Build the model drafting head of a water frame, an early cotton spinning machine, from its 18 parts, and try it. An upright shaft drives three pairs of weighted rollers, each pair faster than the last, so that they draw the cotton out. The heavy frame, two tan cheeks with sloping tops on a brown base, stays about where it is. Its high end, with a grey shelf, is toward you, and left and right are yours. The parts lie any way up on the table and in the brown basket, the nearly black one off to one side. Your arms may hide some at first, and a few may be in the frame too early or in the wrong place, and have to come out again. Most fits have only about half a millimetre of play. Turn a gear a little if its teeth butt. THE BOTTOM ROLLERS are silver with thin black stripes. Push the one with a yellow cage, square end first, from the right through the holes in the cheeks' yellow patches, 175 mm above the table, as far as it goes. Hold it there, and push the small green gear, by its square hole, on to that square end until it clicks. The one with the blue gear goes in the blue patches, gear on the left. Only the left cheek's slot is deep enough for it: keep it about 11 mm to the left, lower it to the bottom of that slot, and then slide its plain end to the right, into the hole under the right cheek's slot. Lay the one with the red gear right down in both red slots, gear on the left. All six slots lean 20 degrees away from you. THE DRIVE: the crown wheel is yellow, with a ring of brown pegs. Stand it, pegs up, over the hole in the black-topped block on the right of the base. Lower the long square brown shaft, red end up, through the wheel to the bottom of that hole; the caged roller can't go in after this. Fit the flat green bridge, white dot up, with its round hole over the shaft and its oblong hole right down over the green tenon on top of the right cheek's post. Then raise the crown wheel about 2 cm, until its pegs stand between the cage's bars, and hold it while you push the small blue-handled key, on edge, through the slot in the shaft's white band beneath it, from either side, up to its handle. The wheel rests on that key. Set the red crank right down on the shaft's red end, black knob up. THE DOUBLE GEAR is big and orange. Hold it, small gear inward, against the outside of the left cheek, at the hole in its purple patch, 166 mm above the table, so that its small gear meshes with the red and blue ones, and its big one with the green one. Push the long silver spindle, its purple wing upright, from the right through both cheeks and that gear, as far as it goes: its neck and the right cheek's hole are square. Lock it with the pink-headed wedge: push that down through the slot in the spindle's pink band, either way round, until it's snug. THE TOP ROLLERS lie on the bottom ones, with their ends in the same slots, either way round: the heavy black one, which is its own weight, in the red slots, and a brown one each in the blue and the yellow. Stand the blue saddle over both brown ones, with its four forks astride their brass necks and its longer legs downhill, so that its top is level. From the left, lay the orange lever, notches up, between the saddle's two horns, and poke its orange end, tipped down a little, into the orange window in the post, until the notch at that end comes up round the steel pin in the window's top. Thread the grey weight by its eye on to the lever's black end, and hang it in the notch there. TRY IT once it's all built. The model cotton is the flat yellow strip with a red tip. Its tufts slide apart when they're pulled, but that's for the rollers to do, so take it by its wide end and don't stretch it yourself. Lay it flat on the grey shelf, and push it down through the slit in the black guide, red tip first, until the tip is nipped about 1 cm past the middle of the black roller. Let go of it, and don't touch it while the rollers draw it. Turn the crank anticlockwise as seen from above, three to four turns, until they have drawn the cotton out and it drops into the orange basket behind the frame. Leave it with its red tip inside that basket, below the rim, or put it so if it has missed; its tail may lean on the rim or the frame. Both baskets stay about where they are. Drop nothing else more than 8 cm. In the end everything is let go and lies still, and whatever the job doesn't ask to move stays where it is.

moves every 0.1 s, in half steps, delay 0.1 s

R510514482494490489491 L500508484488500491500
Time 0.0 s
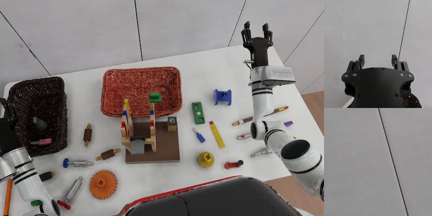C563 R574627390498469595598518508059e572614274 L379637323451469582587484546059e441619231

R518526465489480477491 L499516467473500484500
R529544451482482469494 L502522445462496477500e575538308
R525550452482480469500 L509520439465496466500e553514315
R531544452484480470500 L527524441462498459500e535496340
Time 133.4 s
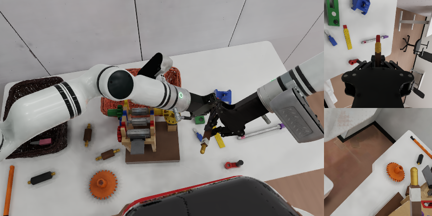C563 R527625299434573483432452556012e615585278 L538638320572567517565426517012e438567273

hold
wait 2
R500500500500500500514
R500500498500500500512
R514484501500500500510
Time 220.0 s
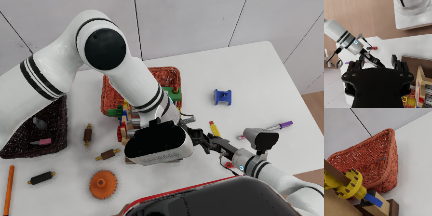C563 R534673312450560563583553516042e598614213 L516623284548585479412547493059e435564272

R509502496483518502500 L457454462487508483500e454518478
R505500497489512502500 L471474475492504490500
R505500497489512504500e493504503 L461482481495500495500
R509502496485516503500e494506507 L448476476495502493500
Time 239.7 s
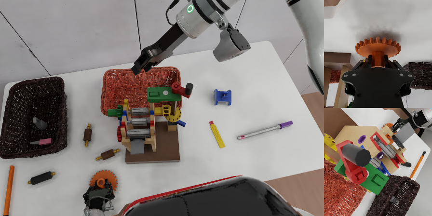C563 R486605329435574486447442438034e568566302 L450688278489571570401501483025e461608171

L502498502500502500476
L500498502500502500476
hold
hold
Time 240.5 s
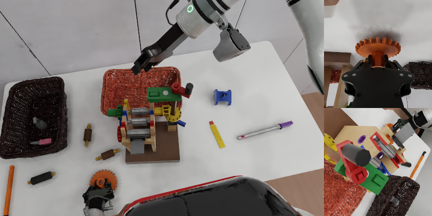C563 R486605329435574486447442438034e568566302 L450688278489571570401501484025e459608170

L500472502500498498490
R502498500 L502444502501498496490
R502498500 L506446511500498480490
R502500500 L505468515497498467490e390500517
R502500502 L505476526498500465490e375500530
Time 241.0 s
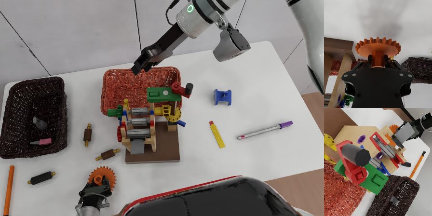C563 R486605329434574486447442438034e568566302 L450679280497572569403515480025e450607171

L506478528498502465490
L504480528498500463490
L502482527498500463490
L502482527498498463490
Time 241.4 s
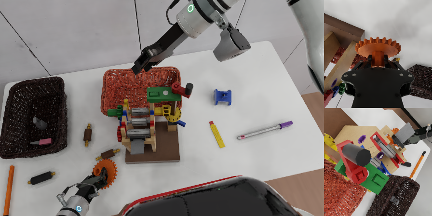C563 R487605329434574486447442438034e568566302 L452675286516571568411541479025e427604178

L498482526498498465490
L498480526498498465490
L498482526496498462490
L496480528498496463490
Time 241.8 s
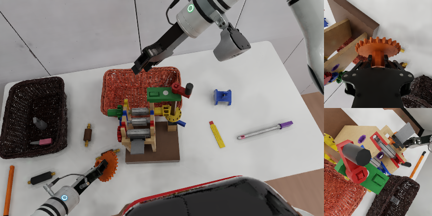C563 R487604329434574486447442438034e568566302 L454671290535565567427564476025e409592192

L485478531498494465490
L473474541499494469490e448396671
L487458550509504469490e486446618
L502462546509504467490
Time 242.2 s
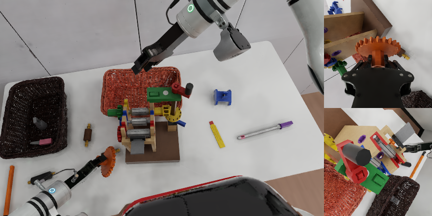C563 R487604329434574486447442438034e568566302 L452667295548556568449581469025e396576217

L507474532503502466490
L510476531502500464490
L508478528502500464490
L507484522500500465490
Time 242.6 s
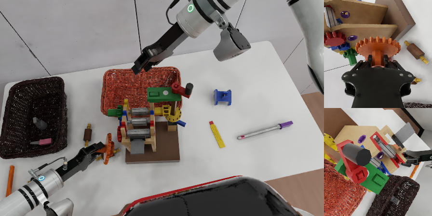C563 R487604329434574486447442438034e568566302 L453663302560541569473591469025e398578226

L508486518500500471490
L507490514501500478490
L507494508501500488490e507530485
L505496507501500488490e508528481
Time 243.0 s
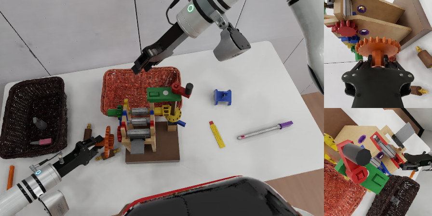C563 R487604329434574486447442438034e568566302 L454660305566531569488594469025e401585227

L499498504499498485490
L503496507498498483490
L506490511498498479490
L504494509501500486490e515532489
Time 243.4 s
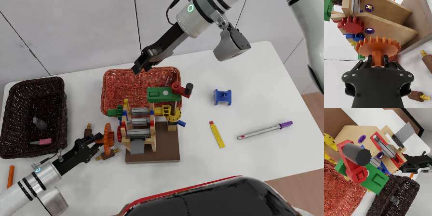C563 R487604329434574486447442438034e568566302 L453659307568524569500594467025e403590226

L505498503e507520485
L501504494
L501504496
hold
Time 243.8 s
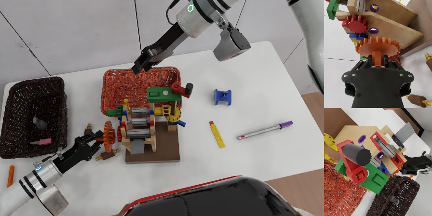C563 R487604329434574486447442438034e569566302 L454658308569522569502595468025e404593226

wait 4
R523510507495514497493
R548520517492528492493
R564532524490534488495
R566536525490534488500
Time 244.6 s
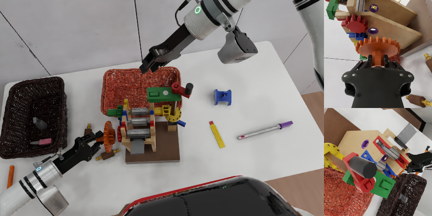C563 R494607332436577492435442451028e574569301 L454658307569522569502595468025e404593225

R544526514495520493500
R544526514495520493500
R554532516492528492500
R548528515493522492500
